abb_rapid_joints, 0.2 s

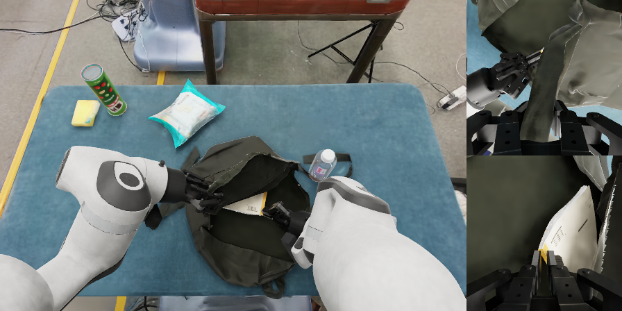R joints 78 15 -65 -163 126 130 77, 373 -110 63, 44 60 -67, 52 44 73, 7. L joints -12 -11 -1 -152 -68 131 -133, 392 33 210, 3 -72 -69, 80 43 -42, 12. Camera 207 -12 867, 40 0 -92, -3 -100 -1
T_ROB_R: MoveAbsJ [78.0,14.8,-65.0,-162.5,126.0,130.1,77.2], vmax, fine, tool0;
T_ROB_R: g_MoveTo 6.6;
T_ROB_L: MoveAbsJ [-11.5,-10.6,-1.1,-152.4,-68.5,130.8,-133.1], vmax, fine, tool0;
T_ROB_L: g_MoveTo 12.1;

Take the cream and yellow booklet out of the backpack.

T_ROB_R: MoveAbsJ [78.0,13.9,-65.4,-163.5,125.9,129.7,76.1], vmax, fine, tool0;
T_ROB_R: g_MoveTo 0.0;
T_ROB_L: MoveAbsJ [-11.6,-10.5,-1.0,-152.4,-68.2,130.8,-133.2], vmax, fine, tool0;
T_ROB_L: g_MoveTo 0.3;
